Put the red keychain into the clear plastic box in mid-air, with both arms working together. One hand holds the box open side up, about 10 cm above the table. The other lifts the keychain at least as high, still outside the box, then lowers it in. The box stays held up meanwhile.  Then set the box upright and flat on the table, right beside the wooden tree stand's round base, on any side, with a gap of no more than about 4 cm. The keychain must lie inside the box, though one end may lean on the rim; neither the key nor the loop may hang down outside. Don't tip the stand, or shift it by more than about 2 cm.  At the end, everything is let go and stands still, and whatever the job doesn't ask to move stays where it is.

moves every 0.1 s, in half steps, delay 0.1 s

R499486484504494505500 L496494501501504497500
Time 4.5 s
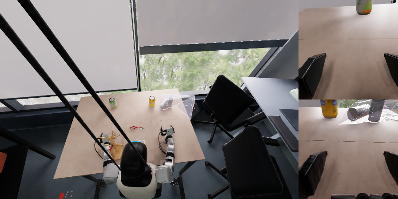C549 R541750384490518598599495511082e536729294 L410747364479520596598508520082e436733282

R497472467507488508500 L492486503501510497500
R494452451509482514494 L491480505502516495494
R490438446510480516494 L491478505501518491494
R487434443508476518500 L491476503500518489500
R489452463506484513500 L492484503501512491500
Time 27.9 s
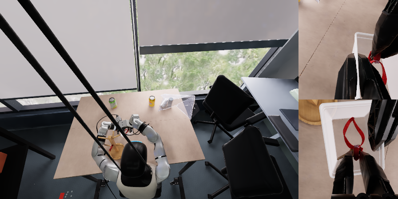C549 R464723360469595503473488596013e507677325 L455720367584551522535481408003e419703312

R498504494
R501490497
R506476498
R517450500 L492502503
R529432503501502502500 L485506505500494500498
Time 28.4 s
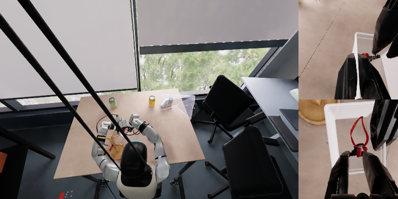C549 R465721359470595501472490595018e507677325 L455720367583551522535481408003e419703312

R526440502 L482508504500494500498
R527456497501500502500 L460520508500484500498e485498482
R531464498501500502500 L441530512498474501498e481500475
R527470499 L446528510497476499498
R518480496499500503500 L448528510499476498498
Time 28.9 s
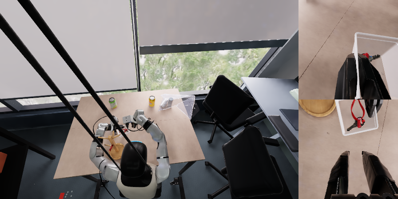C549 R473709361469595505476487596018e513670324 L447723368580551531545482413003e417703309

R516486497e520480495 L435530514501472497498
R514488497501500504500e519480493 L441526512499476498498
R509494497 L443530512500476500498
R505500496 L438542509500472500498
R501498497 L443542507500476500498
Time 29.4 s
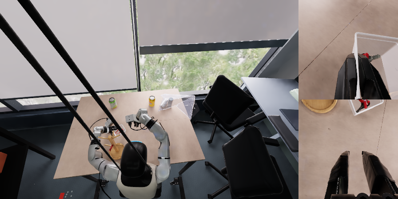C549 R477707361468595505476487596018e518667324 L435729370574550545560481422003e415705306

L454540508500480500498
R499496498 L458546506499482503498
R497496499 L471554502497488503498
R497498497 L482556498497494503498
R497498499 L492550494
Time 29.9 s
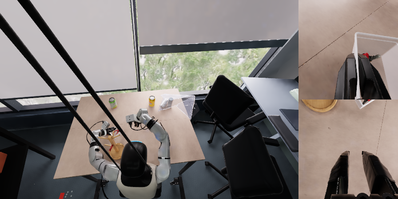C549 R478707361468595505476487596018e518667324 L427738371568549555570481431003e417708305

R497498497 L496544495
R497498499e496488495 L498532494
Re496488495 L498526494
L500516494497502503524
L500512494497502503524
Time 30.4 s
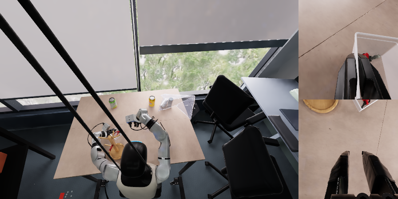C549 R477706361468595504475487596018e518665323 L426744371567549556571481432007e419710307

L500510494497502503516
L500512494
L499504492
L499494490
L493468486
